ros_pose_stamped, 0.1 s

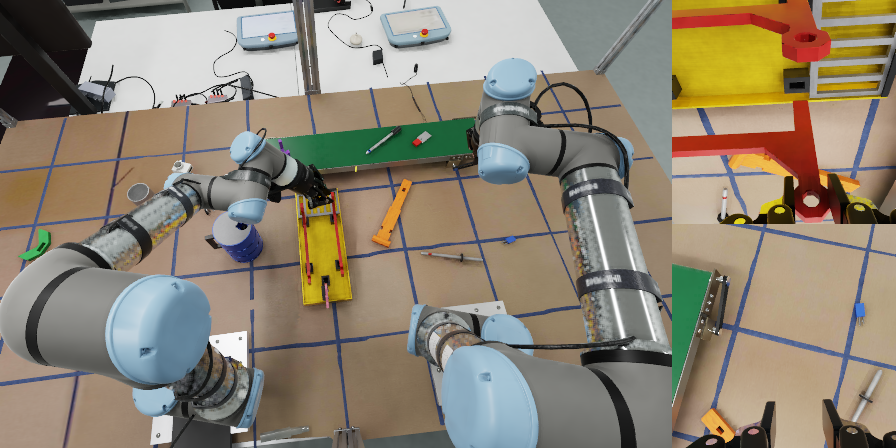R 406 -413 304, 7 -24 -97, -97 -26 -1, 35. L 449 -24 163, 1 -53 -85, 100 0 1, 26. Camera -36 -11 1019, 42 -3 -91, -11 -99 -2
right_pose: {position: {x: 0.4065, y: -0.4128, z: 0.3041}, orientation: {x: 0.786, y: -0.605, z: 0.102, w: 0.074}}
right_gripper: {position: 0.0345}
left_pose: {position: {x: 0.4492, y: -0.0242, z: 0.1631}, orientation: {x: 0.681, y: 0.678, z: -0.193, w: 0.199}}
left_gripper: {position: 0.0258}

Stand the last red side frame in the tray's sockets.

right_pose: {position: {x: 0.4063, y: -0.4128, z: 0.3043}, orientation: {x: 0.786, y: -0.605, z: 0.102, w: 0.074}}
right_gripper: {position: 0.0338}
left_pose: {position: {x: 0.4476, y: -0.0243, z: 0.1609}, orientation: {x: 0.682, y: 0.676, z: -0.194, w: 0.198}}
left_gripper: {position: 0.0000}
